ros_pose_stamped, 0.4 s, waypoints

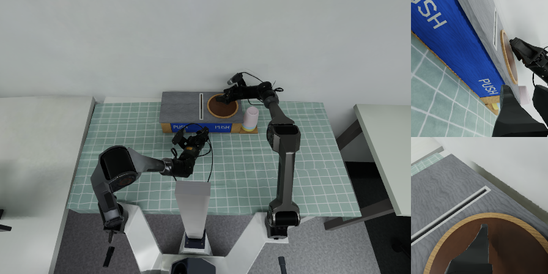R 563 -99 125, 34 76 -55, 82 -53 -22, 70. L 340 -15 137, 89 -33 -30, 12 -46 88, 30. Camera -162 -24 914, 52 0 -85, 3 -100 2
right_pose: {position: {x: 0.5633, y: -0.0992, z: 0.1251}, orientation: {x: -0.796, y: -0.374, z: -0.362, w: 0.310}}
right_gripper: {position: 0.0700}
left_pose: {position: {x: 0.3395, y: -0.0147, z: 0.1366}, orientation: {x: 0.741, y: 0.319, z: 0.428, w: 0.408}}
left_gripper: {position: 0.0302}

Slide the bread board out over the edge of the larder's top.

right_pose: {position: {x: 0.5382, y: -0.0934, z: 0.1210}, orientation: {x: -0.800, y: -0.367, z: -0.363, w: 0.305}}
right_gripper: {position: 0.0701}
left_pose: {position: {x: 0.3511, y: -0.0402, z: 0.1189}, orientation: {x: 0.656, y: 0.446, z: 0.394, w: 0.464}}
left_gripper: {position: 0.0303}
